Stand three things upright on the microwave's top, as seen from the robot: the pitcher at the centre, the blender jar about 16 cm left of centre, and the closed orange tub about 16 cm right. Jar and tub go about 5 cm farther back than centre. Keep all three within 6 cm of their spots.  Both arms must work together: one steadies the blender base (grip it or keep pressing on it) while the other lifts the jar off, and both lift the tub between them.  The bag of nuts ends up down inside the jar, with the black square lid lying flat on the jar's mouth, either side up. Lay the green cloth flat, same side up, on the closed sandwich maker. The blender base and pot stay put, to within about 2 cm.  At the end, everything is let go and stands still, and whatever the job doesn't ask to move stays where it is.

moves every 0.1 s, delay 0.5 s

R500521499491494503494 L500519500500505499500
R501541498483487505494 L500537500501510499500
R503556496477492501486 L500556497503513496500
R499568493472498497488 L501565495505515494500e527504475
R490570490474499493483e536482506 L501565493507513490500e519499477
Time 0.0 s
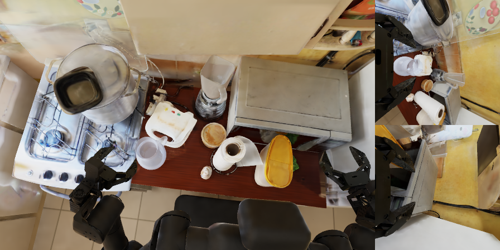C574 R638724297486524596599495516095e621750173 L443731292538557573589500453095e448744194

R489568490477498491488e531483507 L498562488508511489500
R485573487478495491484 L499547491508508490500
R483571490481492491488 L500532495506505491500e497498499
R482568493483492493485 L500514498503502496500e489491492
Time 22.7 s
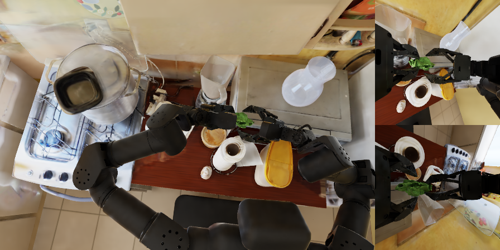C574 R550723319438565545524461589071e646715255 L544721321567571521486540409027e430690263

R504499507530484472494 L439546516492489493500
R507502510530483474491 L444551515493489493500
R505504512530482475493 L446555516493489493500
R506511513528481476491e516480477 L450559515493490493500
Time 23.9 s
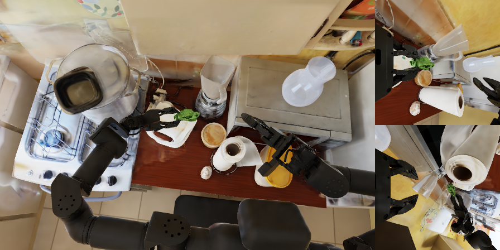C574 R554718325444540573432428487053e667681240 L489759335578553534526521406027e417692237

R514499513518475479495e494492509 L497530497
R509498511513482484495 L499515498
R505498509509488489500 L499506499
R500498505505494494500
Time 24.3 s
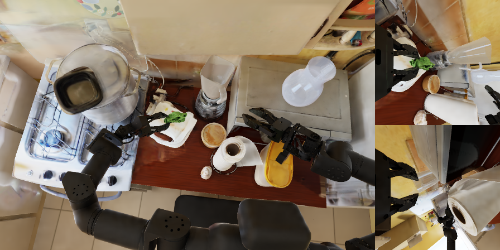C574 R557723329428536560430463438045e668678237 L478780339577548543541515410027e420702241

R500499504
hold
hold
hold
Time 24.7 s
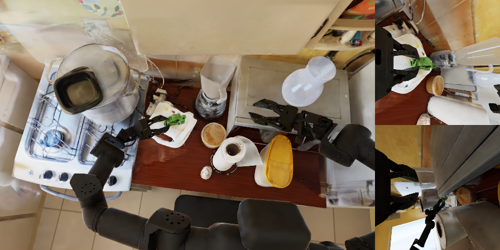C574 R561723332422544544449496414039e667675240 L477789339577547544543513411027e422710242

L500500500500500500521
L500500500500500500521
L500500500500500500517
L500500500500500500507
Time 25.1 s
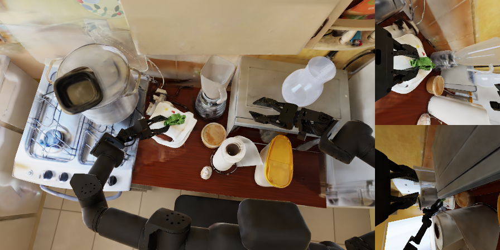C574 R561723333422545543452500412038e666673241 L476789339577547544543513411027e422710242

hold
hold
hold
hold
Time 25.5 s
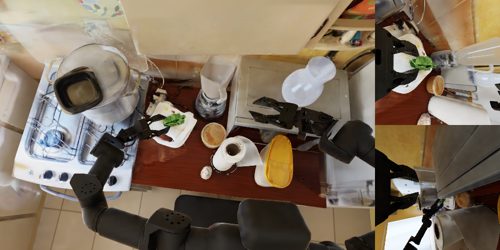C574 R561723333422546543452501412038e666673241 L476789339576547544543513411043e422710242

L501500500500500500515
L501500500500500500515
L500500500500500500511
hold
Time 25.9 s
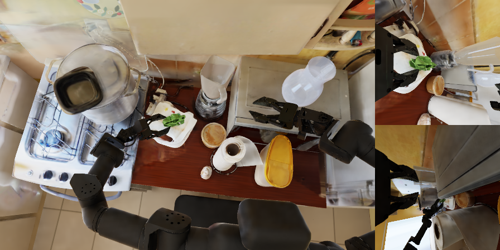C574 R561723333422546543452501412038e666673241 L476789339576547544543513411047e422710242

hold
hold
hold
L500500500500500499517
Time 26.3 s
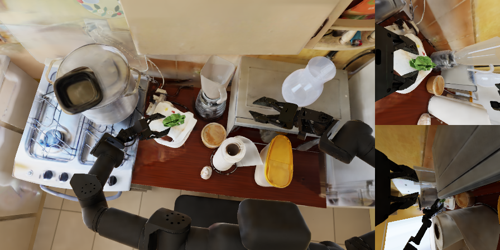C574 R561723333422546543452501412038e666673241 L476790339576548544543513411059e422710242

L500500500500500499517
L500500500500500500513
L500499500500500500506
hold
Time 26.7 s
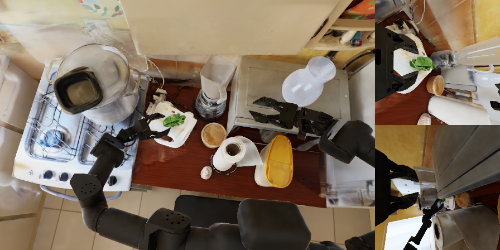C574 R561723333422546543452501412038e666673241 L476790339576548544543513411061e422710242

hold
hold
hold
L499500501500500500517
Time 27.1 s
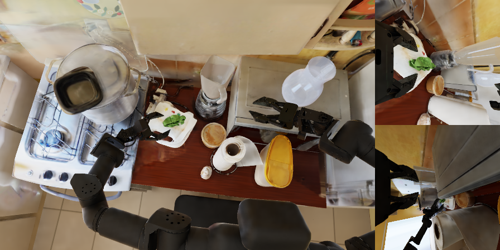C574 R561723333422546543452501412038e666673241 L477790338577547543543513410077e423710242

L500500500500500500517
L501500500501500500514
L501500500501500500506
hold
hold
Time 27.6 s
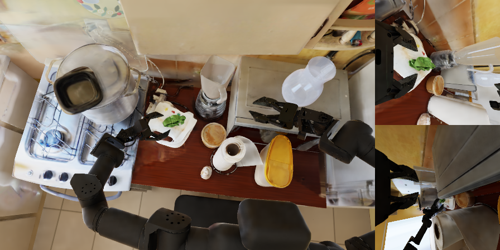C574 R561723333422546543452501412038e666673241 L477790338577547543543513411078e423710242

hold
hold
hold
hold
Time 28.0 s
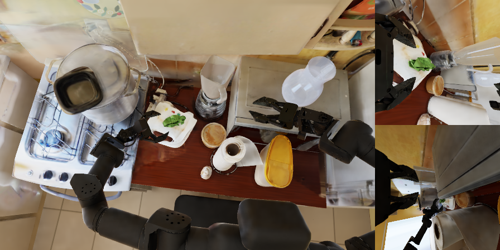C574 R561723333422546543452501412038e666673241 L476789339577547544543514411095e423710242

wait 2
L512501503499502501500
L524502506499504501500
L534498509500505500500
L533498510500505501500
L529497506500504501500
L526497502500504500500
L516499495
L510499490
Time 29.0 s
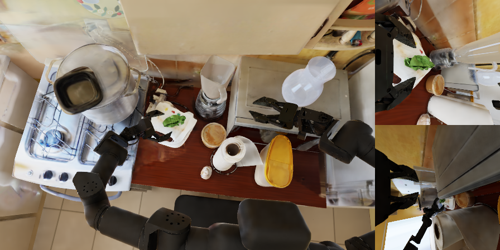C574 R561723333422546543452501412038e666673241 L482791340577549541540513409095e424712244

L504500488
L503501488
L502501492
L501501497
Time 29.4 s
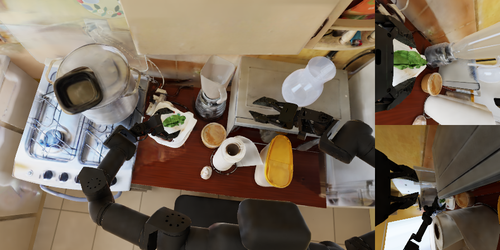C574 R561723333422546543452501412038e666673241 L492791341579550537535513407095e426714247

hold
hold
hold
L501500496
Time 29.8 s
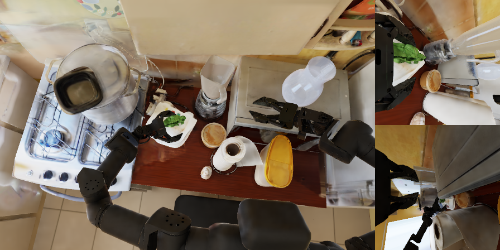C574 R561723333422546543452501412038e666673241 L495791337579549536534513407095e425712245

L502500493
L502500491
L502500492
L501500495
L501500498
hold
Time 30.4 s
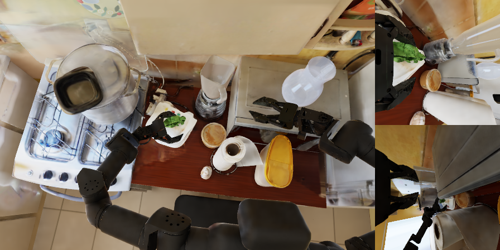C574 R561723333422546543452501412038e666673241 L495791336579549536534513407095e424712245

hold
L497497507
L494494515
L492492524
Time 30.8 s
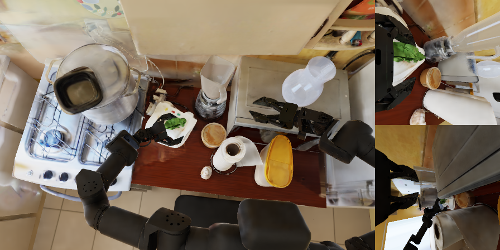C574 R561723333422546543452501412038e666673241 L496791334579550536534513407095e423711244

L492492526
L493494523
L493496519
L495495515
L496492513
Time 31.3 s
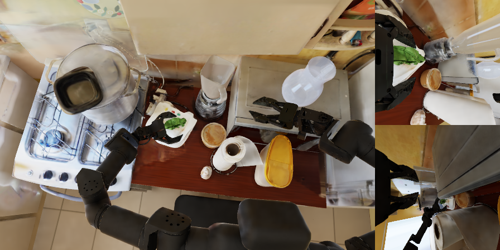C574 R561723333422546543452501412038e666673241 L495791337579550535533512407095e424712245

L496490513
L495490513
L495491514
L495493515
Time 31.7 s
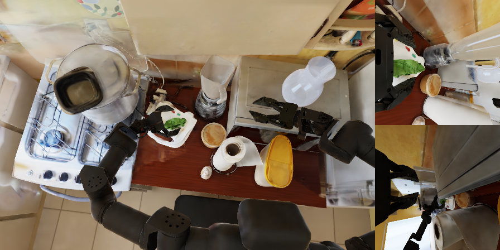C574 R561723333422546543452501412038e666673241 L492789344579550535534513407095e427714249

L495495516
L495497515
L495499515
L496500514
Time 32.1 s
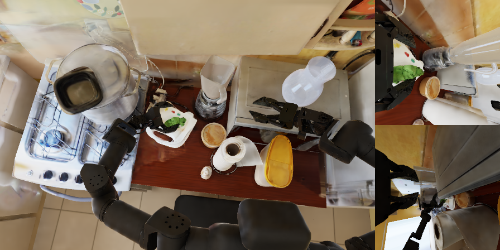C574 R561723333422546543452501412038e666673241 L490787348579550535534513407095e429715251

L497500509
L499499505
L499498502
L500498501
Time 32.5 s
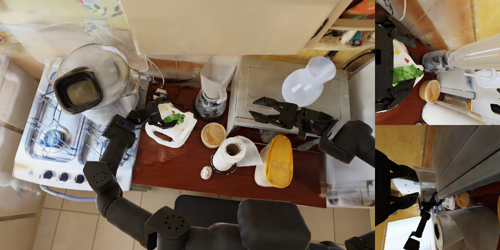C574 R561723333422546543452501412038e666673241 L488786354579550535534513407095e431716254

L500498501
L500498501
L500498501
hold
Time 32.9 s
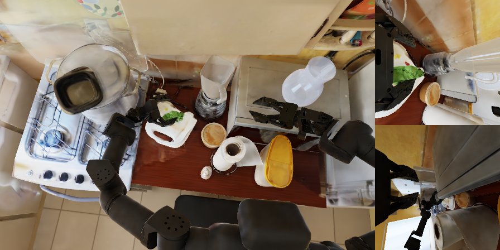C574 R561723333422546543452501412038e666673241 L488787356579550536534513407095e434718256

hold
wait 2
L499501490499499503494
L498503479498499506494
L497506476496500508494
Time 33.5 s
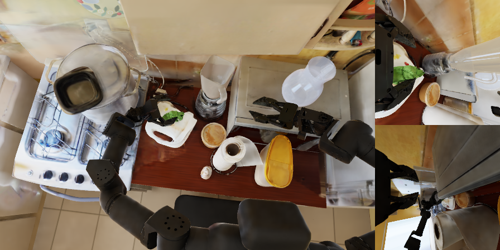C574 R561723333422546543452501412038e666673241 L488786356579550536534513407095e433717256

L498508479494500508487
L498504486495499507487
L498502491496499506487
L498500495497500503487
L498498498499500501487
L498499499500500500487
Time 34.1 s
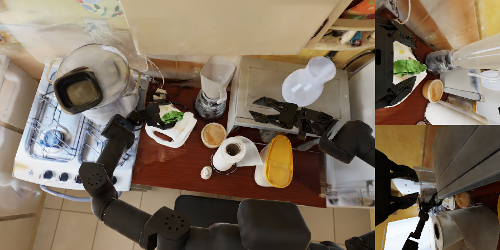C574 R561723333422546543452501412038e666673241 L486787350574558535534512407089e428712251

L499500499500500500487
L500501500500500500487
L499502499500500500487
L499502499500500500487
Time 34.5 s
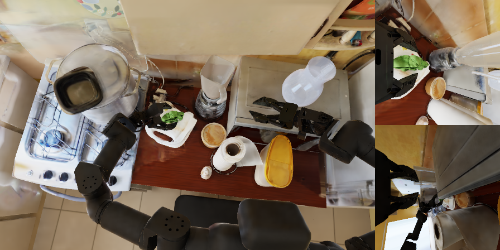C574 R561723333422546543452501412038e666673241 L485788347570564532534510407073e425708250

L500502499499500500487
L500502499499500500487
L500501500500500500487
L500501500500500500490
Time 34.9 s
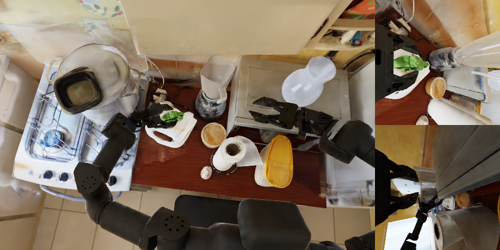C574 R561723333422546543452501412038e666673241 L485787347570564533534510407059e425708249

L500500500500500500493
L500501500500500500495
L500501500500500500495
L500500500500500500495
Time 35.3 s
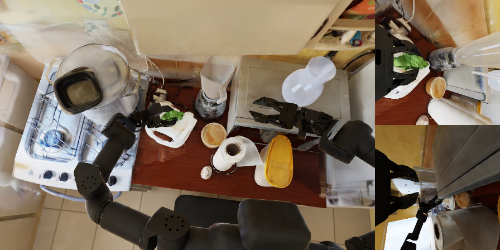C574 R561723333422546543452501412038e666673241 L485787347570564532534510407041e425708249

L500500500500500500505
hold
hold
hold
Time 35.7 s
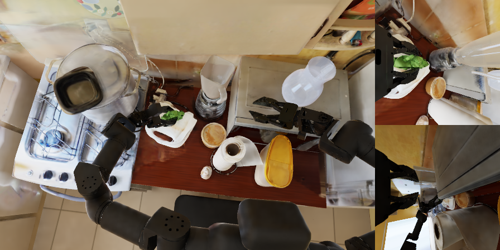C574 R561723333422546543452501412038e666673241 L485787347570564532534510407038e425708250

hold
hold
L503500497497489498500
L507499495494479496500
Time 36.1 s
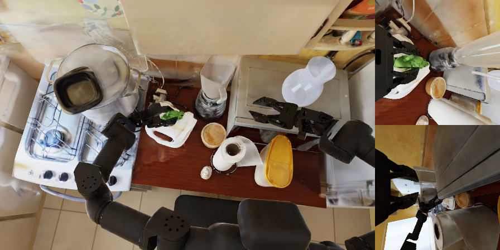C574 R561723333422546543452501412038e666673241 L485787347570564532534510407038e425708249

L510498488492477494500
L513498488491476493500
L513499488491476492500
L511498490492476491500
L506498493493477490500
L505498495494477488500
L502499498494478486500
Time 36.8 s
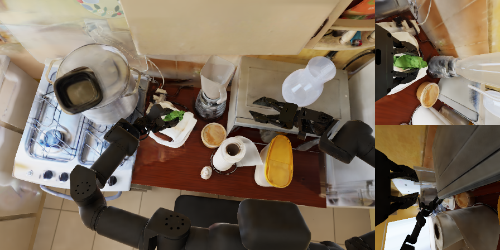C574 R561723333422546543452501412038e666673241 L486787346561563548562499421037e421704244

L501501499495480484500
L497502501496480484500
L497503500495481484500
L499502500496481483500
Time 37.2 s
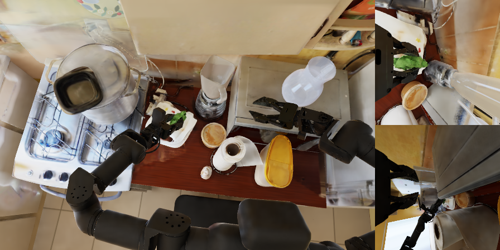C574 R561723333422546543452501412038e666673241 L489787344550561561584481450035e419702241

L498502501496481483500e502515493
L499504499496484486500e502515493
L498502500497486488500
L500502499498493493500
